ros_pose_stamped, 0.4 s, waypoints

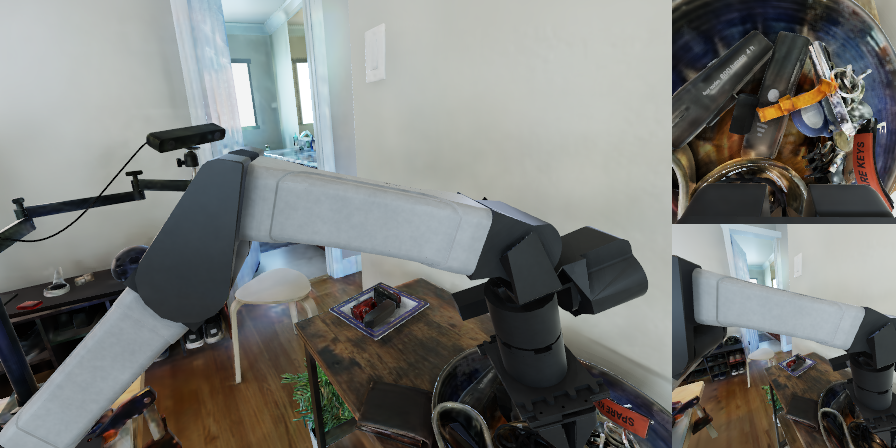R 496 -235 64, 35 -2 -94, 83 -45 32, 3. Camera 194 -357 410, 41 86 -31, 89 -45 -8
pose: {position: {x: 0.4962, y: -0.2353, z: 0.0635}, orientation: {x: 0.840, y: 0.513, z: 0.147, w: 0.101}}
gripper: {position: 0.0028}

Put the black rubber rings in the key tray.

pose: {position: {x: 0.5005, y: -0.2082, z: 0.1532}, orientation: {x: 0.826, y: 0.525, z: 0.161, w: 0.130}}
gripper: {position: 0.0000}
